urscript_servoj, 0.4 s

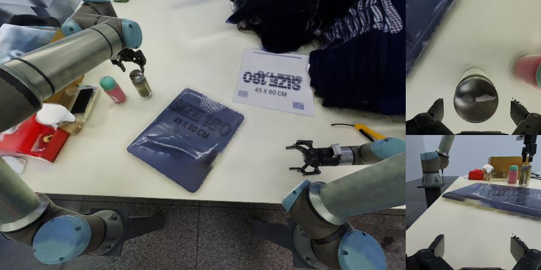R joints 36 -71 135 -82 -56 12, 308 -338 63, 1 97 -26, 100 -1 0, 88. L joints 76 -62 79 -107 -91 -14, 685 367 175, 0 0 -100, -1 100 0, 88. Camera 82 -6 751, 43 4 -90, 4 -100 -3
servoj([0.6322, -1.2435, 2.3541, -1.4378, -0.9693, 0.2054]) # right
rq_move(0) # right
servoj([1.3245, -1.0906, 1.3748, -1.8678, -1.5812, -0.2362]) # left
rq_move(0) # left

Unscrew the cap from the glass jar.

servoj([1.3260, -1.0848, 1.3816, -1.8797, -1.5832, -0.2304]) # left
